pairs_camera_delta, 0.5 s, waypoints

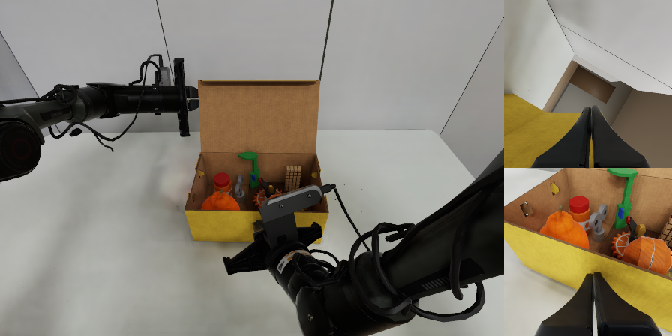R 12 109 490, -33 -21 92, 92 -28 27, 0. L -89 -159 616, 92 -11 38, -3 -98 -21, 0. Camera 491, -2 -73 -68

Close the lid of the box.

R: position x=+1 y=+4 z=+3 rotation rx=+0.0 ry=+0.4 rz=-0.3 | L: position x=+2 y=+9 z=-68 rotation rx=+25.1 ry=-5.8 rz=+22.9
